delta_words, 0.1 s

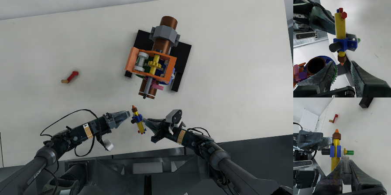R 4 609 -87, -84 46 30, 54 78 31, 12. L -91 584 -54, 85 38 36, -41 91 0, 37. Camera 696, -1 100 2, 100 1 0

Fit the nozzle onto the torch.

R right 0 tipaway 0 close 12 L right 0 tipaway 0 open 1
